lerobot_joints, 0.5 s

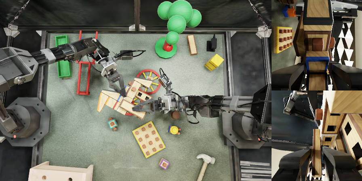R joints -16 17 49 -22 -74 95, 50 4 181, -9 99 11, 5 11 -99, 15. L joints 42 29 15 -80 92 41, 99 46 163, -81 -58 -8, -1 -13 99, 31. Camera 14 -3 861, 15 1 -99, 1 -100 0
{"right_j1.pos": -16.2, "right_j2.pos": 17.1, "right_j3.pos": 49.5, "right_j4.pos": -22.2, "right_j5.pos": -73.8, "right_j6.pos": 94.7, "right_grip.pos": 26, "left_j1.pos": 42.5, "left_j2.pos": 28.8, "left_j3.pos": 15.5, "left_j4.pos": -80.3, "left_j5.pos": 92.5, "left_j6.pos": 40.8, "left_grip.pos": 53}

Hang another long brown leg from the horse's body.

{"right_j1.pos": -16.1, "right_j2.pos": 15.4, "right_j3.pos": 50.1, "right_j4.pos": -21.6, "right_j5.pos": -72.7, "right_j6.pos": 95.5, "right_grip.pos": 0, "left_j1.pos": 42.4, "left_j2.pos": 28.8, "left_j3.pos": 15.2, "left_j4.pos": -79.6, "left_j5.pos": 92.2, "left_j6.pos": 41.0, "left_grip.pos": 0}
